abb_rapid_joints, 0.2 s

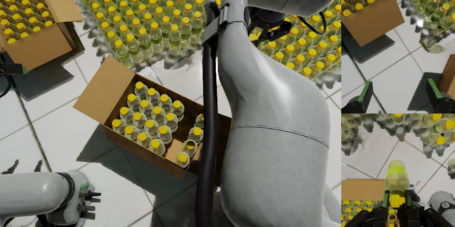R joints -62 -46 56 -119 37 89 11, 435 -256 390, 0 2 -100, -41 -91 -1, 30. L joints 6 -62 7 -161 1 125 10, 343 445 370, 44 -2 -90, 3 -100 4, 90. Camera 57 -47 925, 28 3 -96, 2 -100 -3
T_ROB_R: MoveAbsJ [-61.8,-45.6,55.9,-118.9,37.3,89.0,11.1], vmax, fine, tool0;
T_ROB_R: g_MoveTo 30.0;
T_ROB_L: MoveAbsJ [5.7,-61.7,7.2,-161.1,0.7,125.2,9.9], vmax, fine, tool0;
T_ROB_L: g_MoveTo 90.3;

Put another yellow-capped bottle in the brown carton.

T_ROB_R: MoveAbsJ [-49.2,-56.3,49.0,-125.0,39.2,82.4,18.2], vmax, fine, tool0;
T_ROB_R: g_MoveTo 0.3;
